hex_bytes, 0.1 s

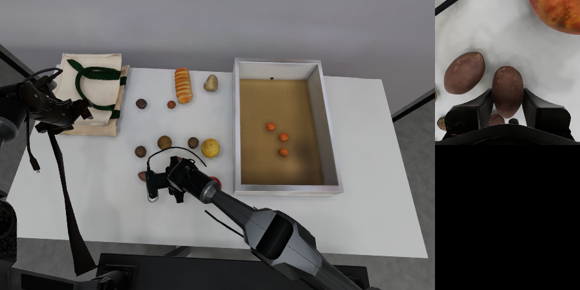R -148 738 145, -28 95 12, 18 17 -97, 38. L -404 570 290, -9 95 29, -85 8 -53, 56. Camera 758, 0 94 35, 100 0 0

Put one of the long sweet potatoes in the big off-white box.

8787BF6AC820828969A908008008008008008006D7
